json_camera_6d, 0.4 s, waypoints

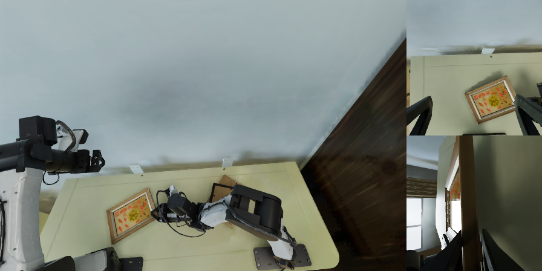R -198 323 754, -86 20 48, 51 39 77, 21. L -387 93 602, -2 21 98, 100 -6 3, 98. Camera 822, -1 -64 -77
{"right": {"position": [-0.198, 0.323, 0.754], "rotation": [0.033, -0.901, 0.433, 0.515, 0.387, 0.765], "gripper": 0.021}, "left": {"position": [-0.387, 0.093, 0.602], "rotation": [-0.063, -0.977, 0.204, 0.998, -0.057, 0.035], "gripper": 0.098}}

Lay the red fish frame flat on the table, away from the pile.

{"right": {"position": [-0.174, 0.309, 0.749], "rotation": [0.003, -0.925, 0.381, 0.566, 0.315, 0.762], "gripper": 0.032}, "left": {"position": [-0.346, 0.103, 0.613], "rotation": [0.022, -0.978, 0.208, 1.000, 0.018, -0.019], "gripper": 0.093}}
